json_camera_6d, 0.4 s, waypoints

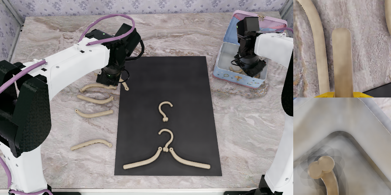R 388 -111 812, 45 17 88, 51 76 -41, 21. L -131 -74 743, -26 14 96, 24 -95 20, 12. Camera 704, -2 -44 -90
{"right": {"position": [0.388, -0.111, 0.812], "rotation": [0.732, -0.632, -0.255, 0.512, 0.757, -0.405], "gripper": 0.021}, "left": {"position": [-0.131, -0.074, 0.743], "rotation": [-0.937, -0.280, -0.209, 0.238, -0.950, 0.202], "gripper": 0.012}}

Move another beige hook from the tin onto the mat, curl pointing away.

{"right": {"position": [0.388, -0.111, 0.812], "rotation": [0.730, -0.634, -0.254, 0.514, 0.755, -0.406], "gripper": 0.021}, "left": {"position": [-0.034, 0.012, 0.693], "rotation": [-0.919, -0.294, 0.262, 0.359, -0.899, 0.252], "gripper": 0.000}}
